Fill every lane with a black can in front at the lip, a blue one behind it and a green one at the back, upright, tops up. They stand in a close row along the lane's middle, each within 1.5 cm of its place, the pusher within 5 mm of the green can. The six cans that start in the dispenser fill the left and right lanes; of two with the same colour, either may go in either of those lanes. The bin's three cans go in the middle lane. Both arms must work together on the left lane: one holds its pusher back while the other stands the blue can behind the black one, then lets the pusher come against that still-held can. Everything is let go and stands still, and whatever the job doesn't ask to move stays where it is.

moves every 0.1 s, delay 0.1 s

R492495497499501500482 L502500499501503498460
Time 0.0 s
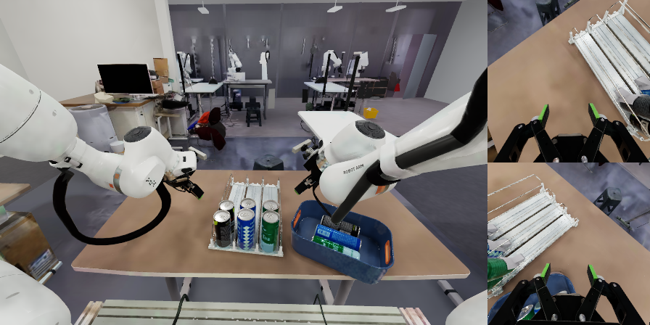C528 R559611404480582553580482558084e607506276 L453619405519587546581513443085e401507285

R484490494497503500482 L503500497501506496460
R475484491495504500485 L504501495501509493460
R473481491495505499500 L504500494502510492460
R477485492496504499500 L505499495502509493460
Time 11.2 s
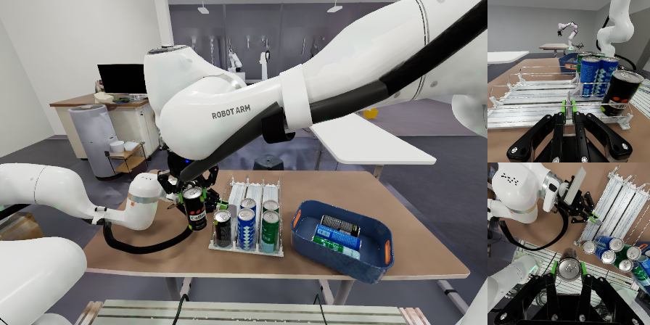C528 R468586352494598520596500529054e584511299 L486626394596521484484500401013e339570335

R496530498
R497536501
R497535501
R498531500
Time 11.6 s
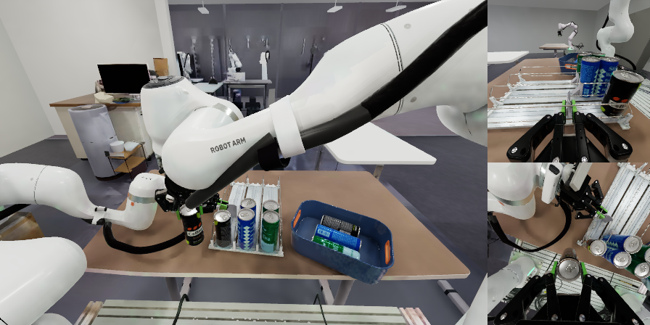C528 R466598350494598519596500529054e582513301 L486626394596521484484500401013e339570335

R499530500
R498519501
R499514501
R499513501
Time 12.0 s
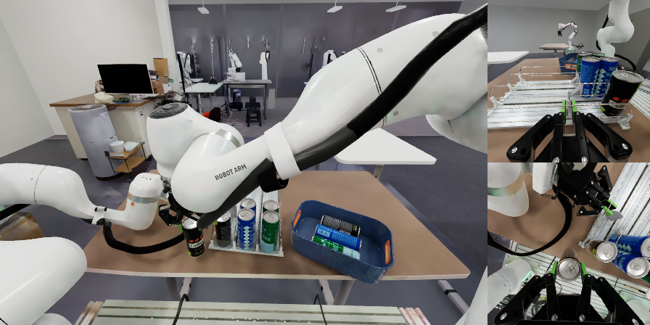C528 R466608350494598520596500529054e580514304 L486626394596521484484500401013e339570335

R499517499
R498514501
R499509501
R499507500
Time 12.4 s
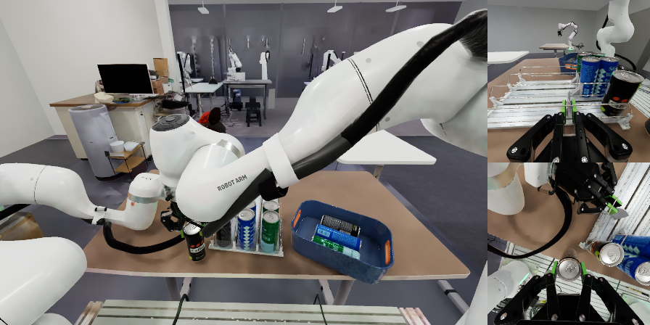C528 R466613350494598520596500529054e579515305 L486626394596521484484500401013e339570335

R498509500
R498509500
R498508500
R499506500
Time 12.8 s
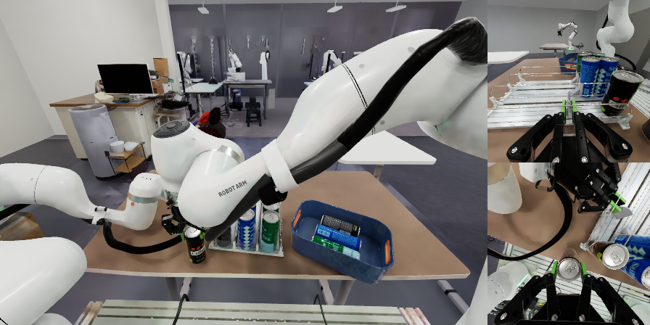C528 R466617350494598520596500529054e578515306 L486626394596521484484500401013e339570335

R499503500500500501514
R499502501500500501514
R499501500500500501514
R500501500500500500507
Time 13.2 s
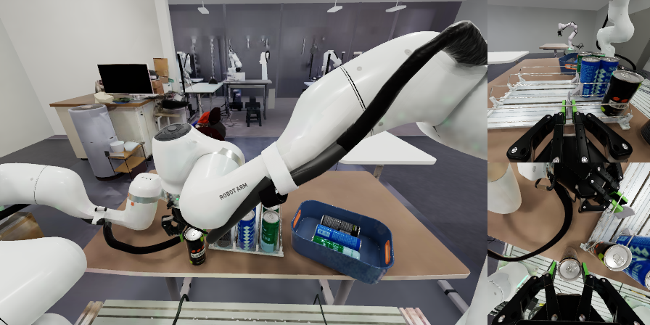C528 R465617350494598520596500529064e578515307 L486626394596521484484500401013e339570335

hold
hold
hold
hold
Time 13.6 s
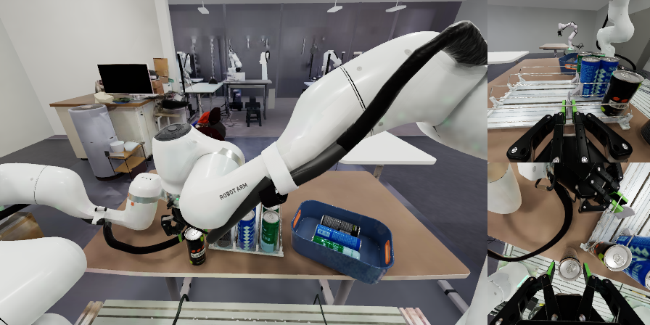C528 R465618350494598520596500529067e578515306 L486626394596521484484500401013e339570335

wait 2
R499490500
R499478499
R503461500
R506453500
R517468508
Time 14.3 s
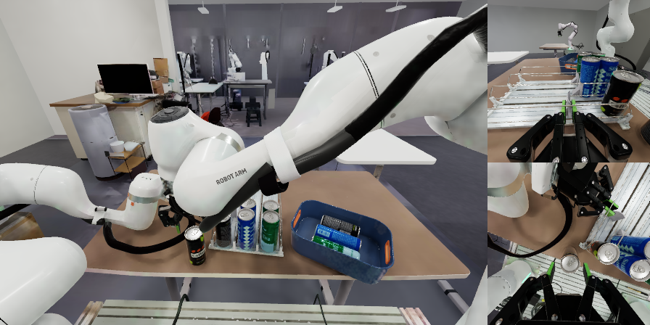C528 R466607351494598520596500529067e580514303 L486626394596521484484500401013e339570335

R526488515
R531500519
R529498517
R529495515
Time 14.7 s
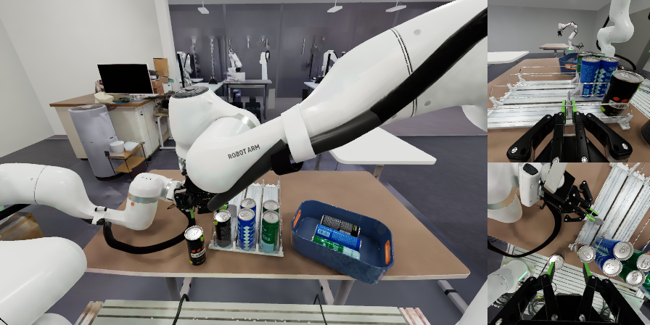C528 R476601357494598520596500529067e586510297 L486626394596521484484500401013e339570335

R530497517
R518500511
R518499510
R523498512
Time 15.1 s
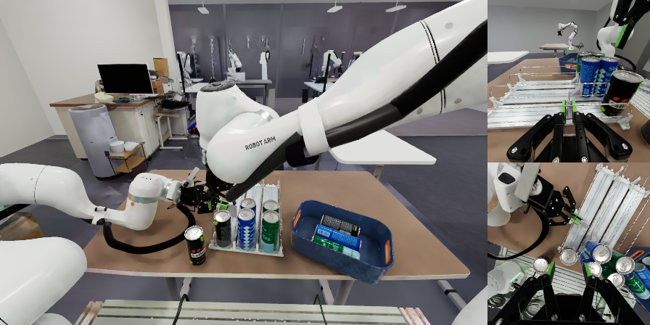C528 R486600364494598520596500529067e590508292 L486626394596521484484500401013e339570335

R531497518
R519499510
R513500506
R514499508
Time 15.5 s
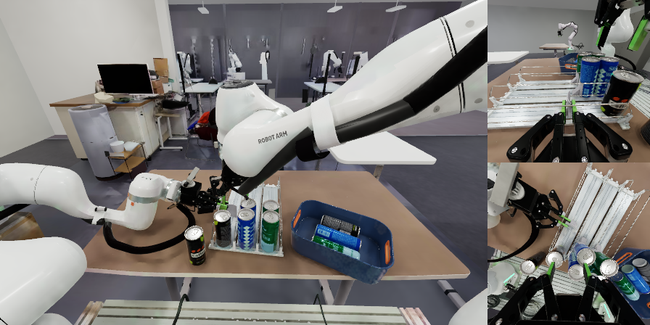C528 R496600369494598520596500529067e593507288 L486626394596521484484500401013e339570335

R517498510
R512498507
R508499504
R507498503
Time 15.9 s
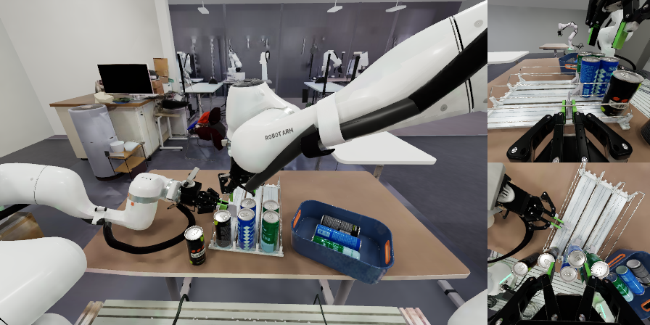C528 R501599373494598520596500529067e595507286 L486626394596521484484500401013e339570335

R506499503
R505499503
R506499503
R506499503
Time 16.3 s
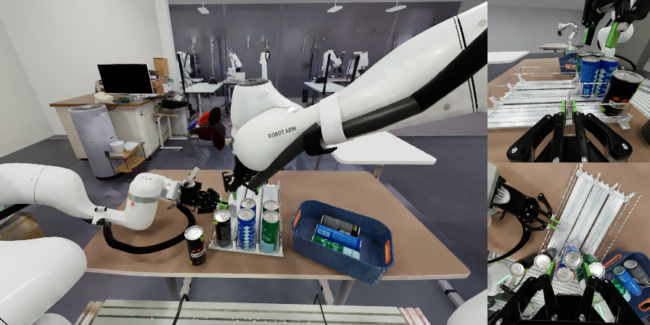C528 R503599374494598520596500529067e595507286 L486626394596521484484500401013e339570335

R506498502
R503498501
hold
hold
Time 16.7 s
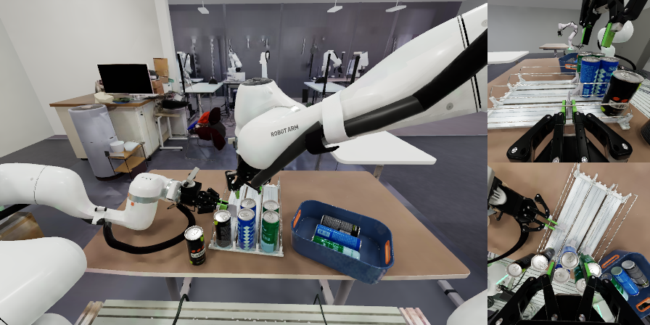C528 R505599375494598520596500529067e596507285 L486626394596521484484500401013e339570335

hold
R500509500
R500519500
R499530501
R498533502
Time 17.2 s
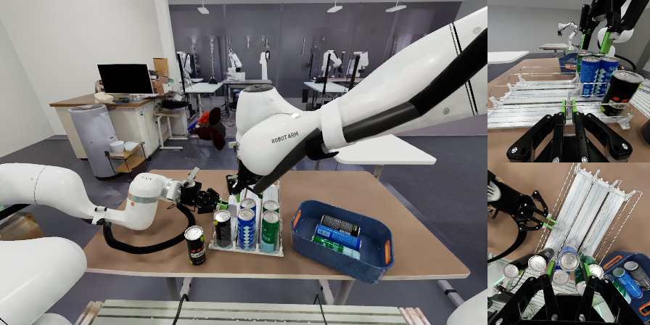C528 R506602375494598520596500529067e595507285 L486626394596521484484500401013e339570335

R499525501
R499516501
R499505501501500500460
R499502501501500500460
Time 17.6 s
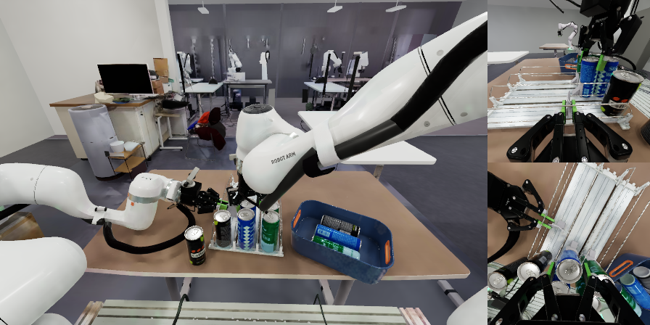C528 R506613375494598520596500529067e594507290 L486626394596521484484500401013e339570335

R500501500500500500460
R500500500500500500460
R500500500500500500460
R500500500500500500460
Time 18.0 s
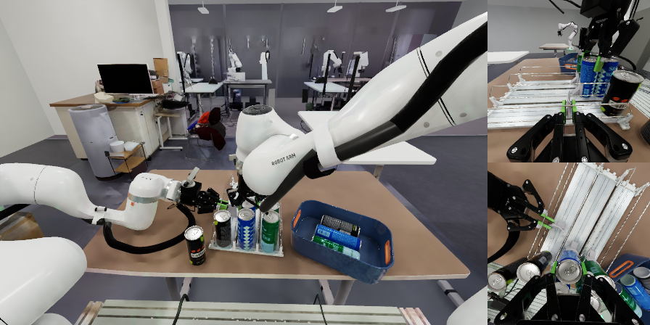C528 R505614375494598520596500529054e594507290 L486626394596521484484500401013e339570335

R500492500
R500483500
R500467501
R500458501
R500460502
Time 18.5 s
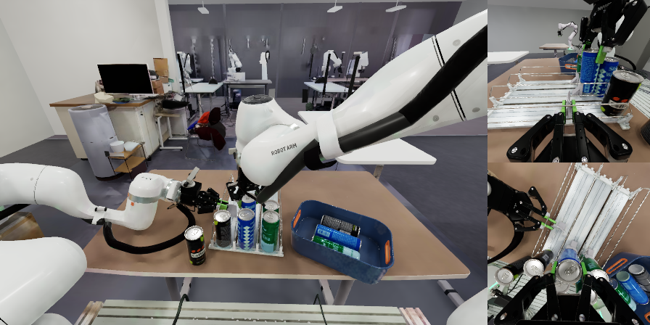C528 R505608375494598520596500529054e595507288 L486626394596521484484500401013e339570335

R500466502
R500477502
R500483500
R500492499
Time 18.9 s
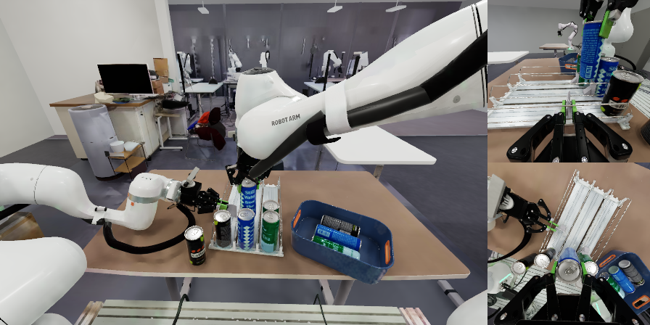C528 R505594376494598520596500529054e596506284 L486626394596521484484500401013e339570335

R500496500
R500498500
R500498500
R500498500
R500498500
R500498499
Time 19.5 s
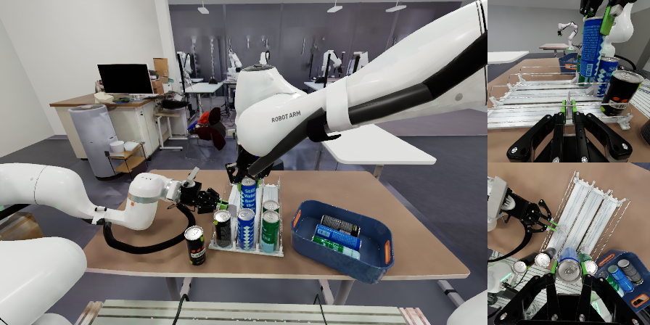C528 R505593376494598520596500529054e596506284 L486626394596521484484500401013e339570335

hold
hold
hold
hold
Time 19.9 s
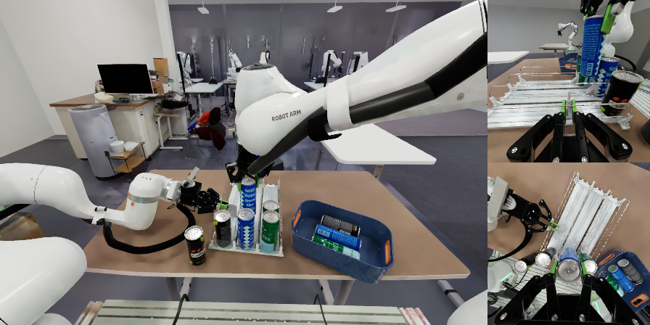C528 R505592376494598520596500529054e596507284 L486626394596521484484500401013e339570335

hold
R489499503
R477499505
R466499508
R465500510
R475498508
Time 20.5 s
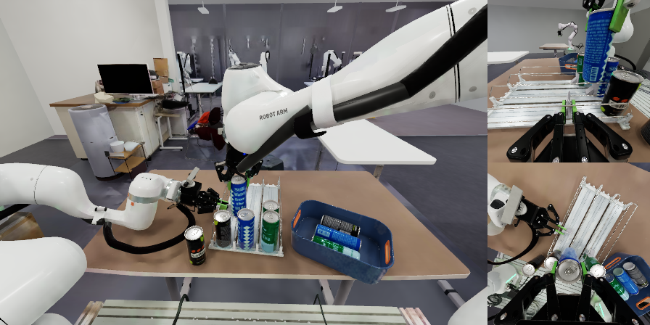C528 R496592378493598520596501530054e593508291 L486626394596521484484500401013e339570335

R482509505
R484521504
R487533502
R493536502
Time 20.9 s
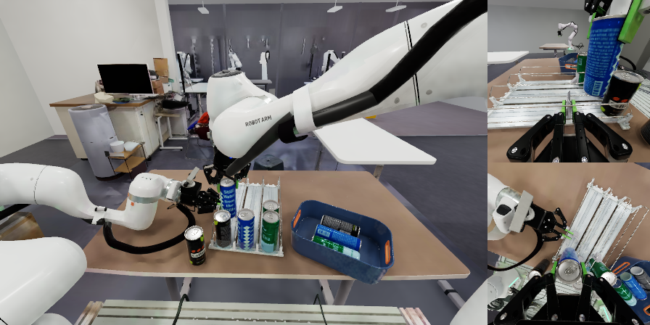C528 R488598379494598520596500529054e589510299 L486626394596521484484500401013e339570335

R501522501
R499517499
R498518497
R498522496
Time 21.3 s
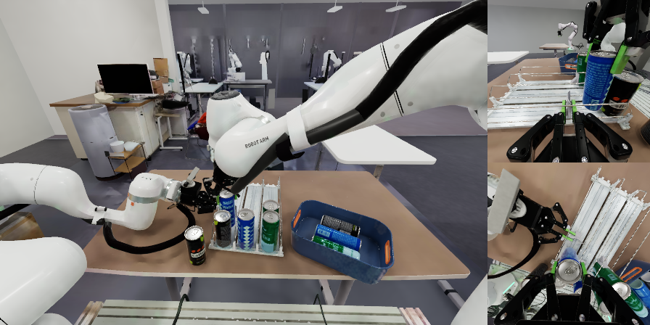C528 R488606379494598520596500529054e588511302 L486626394596521484484500401013e339570335

R498519498
R498508500
R498502500
L498500493
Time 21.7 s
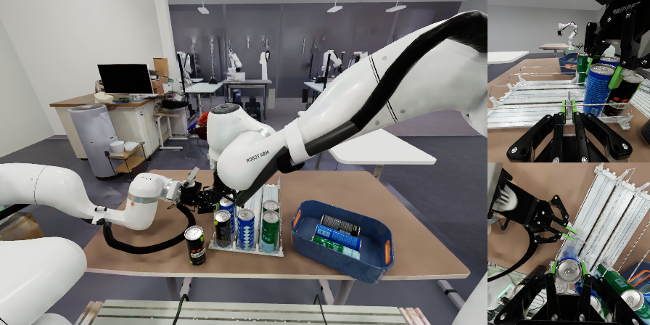C528 R487613378494598520596500529054e587512304 L486626394596521484484500401013e339570334

L496500485
L493500480
L492500483
L494500489
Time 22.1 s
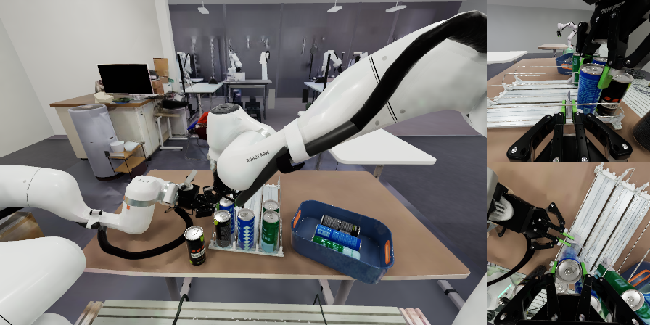C528 R487613378494598520596500529054e587512304 L485626389596521484484500401013e337570332

L494500495
L493500498
L492499499
L491499498
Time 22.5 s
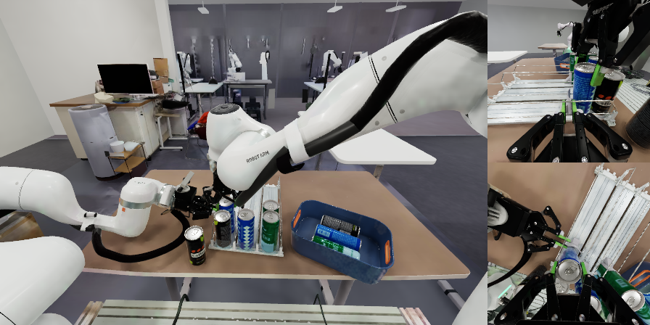C528 R487613378494598520596500529054e587512304 L482626387596521484484500401013e335569329

L492499497
L493500496
L495500497500500500508
L498500497500500500508
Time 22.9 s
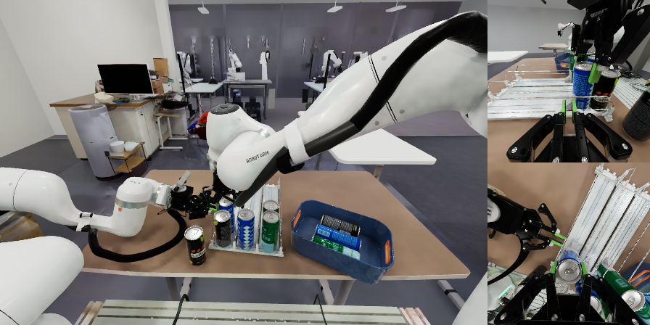C528 R487613378494598520596500529054e587512304 L480626387597521485485500401013e334568326

L500500496500501500506
L500500497
L500500498
L500501498
hold
